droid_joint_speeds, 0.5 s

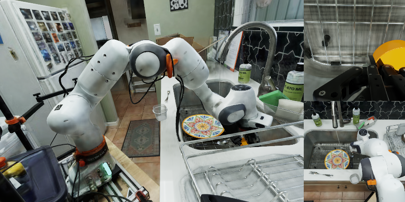R joints -40 49 3 -96 -9 160 14, 580 -451 73, 19 -18 -97, 71 71 1, 6. Camera -93 -593 659, 55 71 -43, 74 -66 -14

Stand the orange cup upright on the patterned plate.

[0.02, 0.00, -0.01, 0.00, -0.01, -0.01, 0.01, 1.00]
